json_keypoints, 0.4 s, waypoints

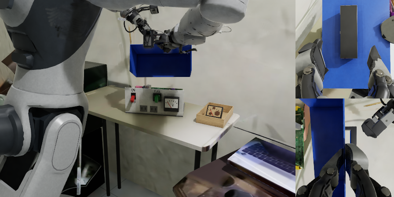R 401 -114 307, 37 87 -33, 31 22 92, 2. L 478 -21 334, 14 -76 -63, -80 -46 38, 67. Camera -517 -756 445, 75 58 -32, 61 -79 0
{"right": {"points": [356.1, -218.2, 346.9, 397.3, -116.7, 296.7, 404.2, -111.8, 317.1]}, "left": {"points": [460.6, 70.5, 409.7, 442.7, -41.6, 351.0, 512.4, -1.1, 317.4]}}

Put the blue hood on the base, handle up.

{"right": {"points": [356.6, -219.6, 345.5, 398.6, -117.8, 296.6, 404.8, -113.5, 315.1]}, "left": {"points": [461.9, 58.8, 408.5, 442.9, -53.2, 350.0, 513.3, -13.1, 316.1]}}
